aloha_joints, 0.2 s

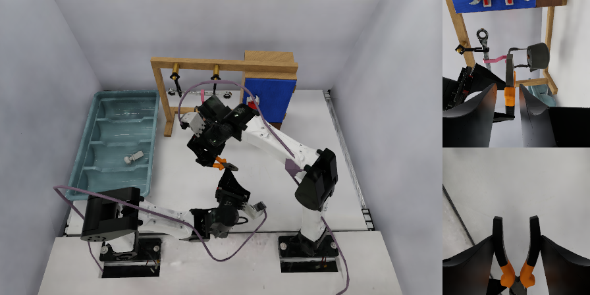R joints 48 108 106 -59 -18 -13, 258 44 207, 9 54 -84, 91 -38 -15, 56. L joints -86 95 42 40 -64 80, 194 -29 199, 93 -36 -10, -8 7 -99, 29. Camera -167 10 942, 53 -2 -85, -2 -100 1
[-1.503, 1.657, 0.725, 0.692, -1.117, 1.396, 0.32, 0.834, 1.883, 1.850, -1.037, -0.308, -0.218, 0.60]

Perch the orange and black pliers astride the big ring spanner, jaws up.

[-1.502, 1.660, 0.720, 0.696, -1.106, 1.399, 0.32, 0.834, 1.883, 1.851, -1.037, -0.308, -0.218, 0.16]
